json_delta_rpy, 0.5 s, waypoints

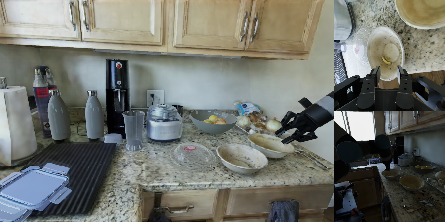R 442 3 170, 43 47 -77, -49 -59 -64, 32. Camera 106 666 431, 87 -41 -29, -41 -91 5

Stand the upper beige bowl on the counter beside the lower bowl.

{"done": true}
